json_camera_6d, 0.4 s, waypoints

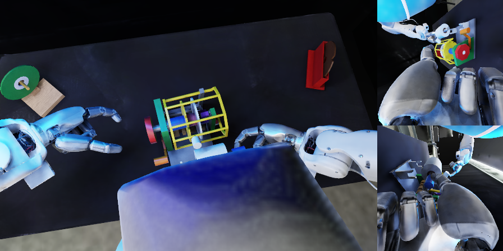R 131 68 684, -89 45 8, 13 42 -90, 17, tips -45 -81 199, -43 -107 199, -26 -75 100, -5 -78 94, 13 -85 83. L -167 28 586, 79 35 51, -21 -62 76, 84, tips -56 50 198, -57 149 199, -25 76 99, -4 78 94, 15 84 84. Camera 814, 0 -26 -97
{"right": {"position": [0.131, 0.068, 0.684], "rotation": [0.439, 0.790, 0.429, 0.129, 0.417, -0.900], "gripper": 0.017, "thumb": [-0.045, -0.081, 0.199], "index": [-0.043, -0.107, 0.199], "middle": [-0.026, -0.075, 0.100], "ring": [-0.005, -0.078, 0.094], "little": [0.013, -0.085, 0.083]}, "left": {"position": [-0.167, 0.028, 0.586], "rotation": [-0.583, 0.699, 0.414, -0.207, -0.620, 0.756], "gripper": 0.084, "thumb": [-0.056, 0.050, 0.198], "index": [-0.057, 0.149, 0.199], "middle": [-0.025, 0.076, 0.099], "ring": [-0.004, 0.078, 0.094], "little": [0.015, 0.084, 0.084]}}

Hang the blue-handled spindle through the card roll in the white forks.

{"right": {"position": [0.101, 0.075, 0.703], "rotation": [0.440, 0.796, 0.415, 0.123, 0.405, -0.906], "gripper": 0.000, "thumb": [-0.045, -0.081, 0.199], "index": [-0.043, -0.107, 0.199], "middle": [-0.026, -0.075, 0.100], "ring": [-0.005, -0.078, 0.094], "little": [0.013, -0.085, 0.083]}, "left": {"position": [-0.167, 0.028, 0.586], "rotation": [-0.583, 0.699, 0.414, -0.208, -0.622, 0.755], "gripper": 0.086, "thumb": [-0.056, 0.050, 0.198], "index": [-0.057, 0.149, 0.199], "middle": [-0.025, 0.076, 0.099], "ring": [-0.004, 0.079, 0.094], "little": [0.015, 0.084, 0.084]}}
